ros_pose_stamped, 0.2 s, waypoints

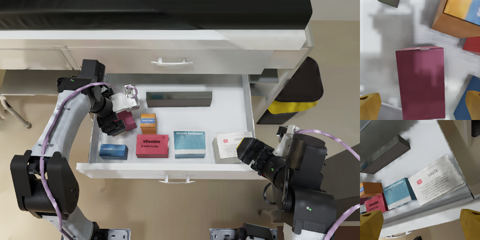R 223 -226 248, 62 17 -77, -31 -84 -44, 74. L 379 171 104, 10 -24 -96, -94 -35 -1, 79. Camera 48 -24 920, 36 -1 -93, 0 -100 1
right_pose: {position: {x: 0.2235, y: -0.2259, z: 0.2482}, orientation: {x: -0.914, y: 0.224, z: -0.296, w: 0.166}}
right_gripper: {position: 0.0738}
left_pose: {position: {x: 0.3791, y: 0.1706, z: 0.1040}, orientation: {x: 0.814, y: -0.565, z: 0.112, w: 0.071}}
left_gripper: {position: 0.0792}

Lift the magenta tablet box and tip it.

right_gripper: {position: 0.0744}
left_pose: {position: {x: 0.3780, y: 0.1763, z: 0.1041}, orientation: {x: 0.825, y: -0.550, z: 0.108, w: 0.073}}
left_gripper: {position: 0.0799}
